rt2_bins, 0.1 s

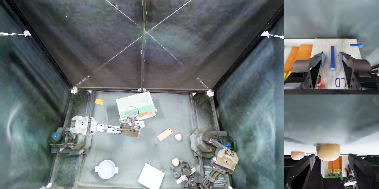R -155 -257 31, 73 45 -51, -52 85 1, 61. L 122 68 81, 55 15 -82, -29 96 -2, 30. Camera -238 6 1242, 46 0 -89, 2 -100 2

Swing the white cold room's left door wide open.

0 130 129 127 128 128 128 0 128 128 128 128 128 128 136
